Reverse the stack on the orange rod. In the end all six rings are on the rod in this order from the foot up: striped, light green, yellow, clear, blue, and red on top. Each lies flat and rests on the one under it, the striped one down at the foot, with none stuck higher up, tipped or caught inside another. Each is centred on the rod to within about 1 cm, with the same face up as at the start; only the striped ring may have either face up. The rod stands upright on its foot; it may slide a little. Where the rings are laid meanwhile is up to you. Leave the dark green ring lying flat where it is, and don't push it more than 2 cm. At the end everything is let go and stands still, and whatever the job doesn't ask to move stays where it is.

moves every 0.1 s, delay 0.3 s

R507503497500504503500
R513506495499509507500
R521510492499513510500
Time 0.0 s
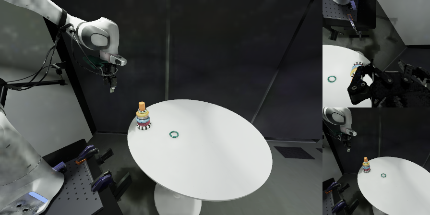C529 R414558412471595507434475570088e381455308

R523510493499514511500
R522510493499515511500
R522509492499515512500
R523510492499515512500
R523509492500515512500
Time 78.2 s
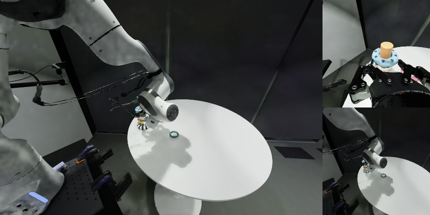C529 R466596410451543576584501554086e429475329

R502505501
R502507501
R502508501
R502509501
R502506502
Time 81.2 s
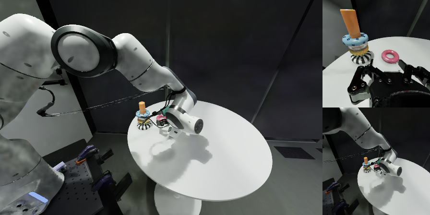C529 R498616414453543577585500552088e449503334

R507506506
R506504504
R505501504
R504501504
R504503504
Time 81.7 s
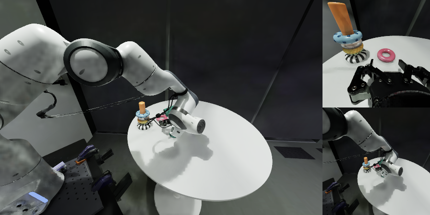C529 R502618417453543577585500552088e451509335

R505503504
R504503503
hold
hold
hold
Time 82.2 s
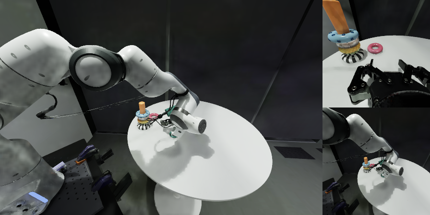C529 R504619419453542577585500552088e452512335

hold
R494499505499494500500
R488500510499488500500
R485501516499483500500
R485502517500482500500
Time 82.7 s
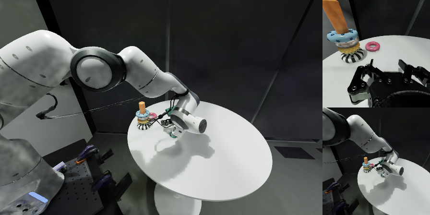C529 R504620420452542577585500553088e452514336

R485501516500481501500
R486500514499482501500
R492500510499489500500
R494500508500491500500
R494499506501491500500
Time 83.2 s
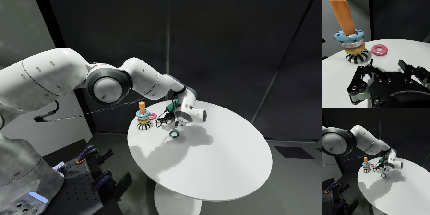C529 R496620426433542561567500574088e453525340

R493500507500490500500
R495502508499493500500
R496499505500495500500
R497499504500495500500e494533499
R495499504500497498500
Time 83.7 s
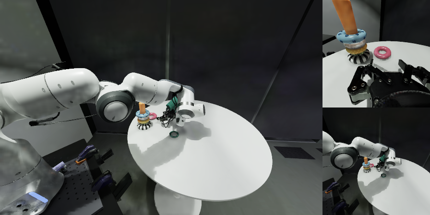C529 R491620431422542546551501586088e452544343

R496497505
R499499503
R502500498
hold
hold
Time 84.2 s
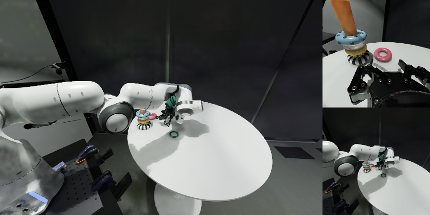C529 R488619433420544541545500589088e449556343

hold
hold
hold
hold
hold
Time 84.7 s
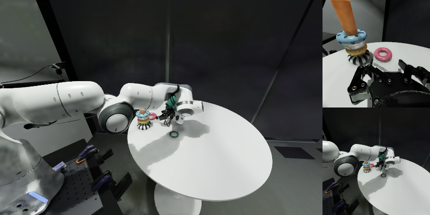C529 R489619433420544541546500589088e449556343

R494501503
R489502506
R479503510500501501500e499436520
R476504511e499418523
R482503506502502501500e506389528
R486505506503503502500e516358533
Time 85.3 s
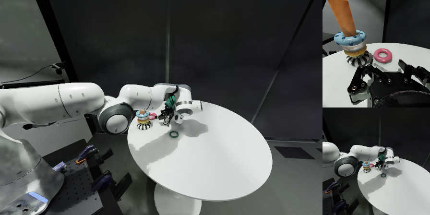C529 R486620435420544540545501589088e448559343

R485506507504504504500e520350528
R480509507504505504500e518349528
R477510510504504504500e517349530
R475513511504504503500e516352531
R475516511504504503500e517354531
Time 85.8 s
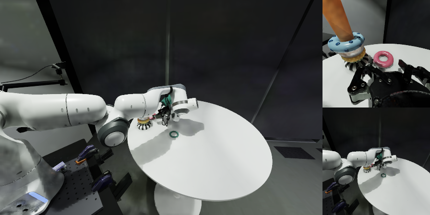C529 R482620437420546538544502590088e442571344

R475519511504504503500e517356530
R475521511504504503500e517357531
R474524511504504503500e517359531
R474527511504504503500e517362531
R474528511504504503500e517363531
R474528512504504503489e517362531
R473528512504504503489e517362531
R473528512504504503491e517362531
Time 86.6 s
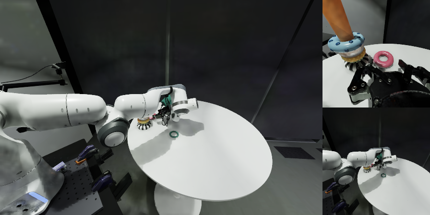C529 R482620437420546538544502590088e442571344

R473528512504504503500e517362531
R473528512504504503500e517362531
R473528512504504503500e517362531
R473528512504504503500e517362531
R473528512504504503500e517362531
R473528512504504503500e517362531
R473528512504504503500e517362531
R473528512504504503500e517362531
R473528512504504503500e517362531
R473528512504504503500e517362531
R473528512504504503500e517362531
R473528512504504503500e517362531
R473528512504504503500e517362531
R473528512504504503500e517362531
R473528512504504503500e517362531
R473528512504504503500e517362531
R473528512504504503500e517362531
R473528512504504503500e517362531
R473528512504504503500e517362531
R473528512504504503500e517362531
R473528512504504503500e517362531
R473528512504504503500e517362531
R473528512504504503500e517362531
R473528512504504503500e517362531
R500500500500500500511
R500500500500500500511
R500500500500500500509
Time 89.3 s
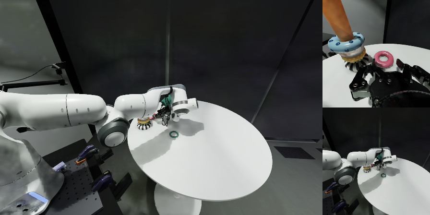C529 R482620437420546538544502590077e442571344

hold
R503500497
R506500495
R508501495
R506501496
